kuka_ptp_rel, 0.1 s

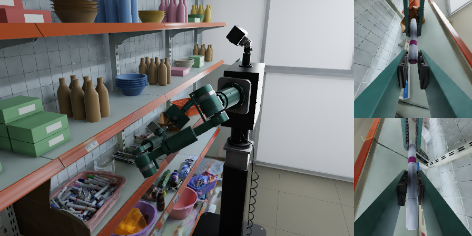R joints 132 -78 -134 -102 -151 -66 143, 430 -25 129, 46 68 -57, 77 1 64, 15. L joints 37 56 -2 -102 -2 23 -15, 428 50 129, 38 -82 -43, -77 -2 -64, 14. Camera -225 1396 779, 35 -87 -34, -93 -37 0

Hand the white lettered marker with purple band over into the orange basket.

R: PTP_REL {A1 -0.01, A2 -0.03, A3 0.05, A4 -0.01, A5 0.03, A6 -0.07, A7 0.09}
R: GRIP(0.0)
L: PTP_REL {A1 -0.03, A2 -0.01, A3 -0.01, A4 -0.01, A5 -0.10, A6 -0.11, A7 -0.05}
L: GRIP(31.8)
